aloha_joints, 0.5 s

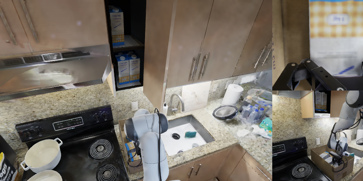R joints 6 34 -7 -133 56 159 31, 465 -17 -6, -1 23 -97, 100 9 1, 67. Camera -253 157 1198, 81 -15 -57, -18 -98 -1
[0.105, 0.586, -0.124, -2.326, 0.977, 2.767, 0.549, 0.78]

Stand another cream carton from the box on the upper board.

[0.128, 0.524, -0.156, -2.356, 0.930, 2.745, 0.612, 0.32]
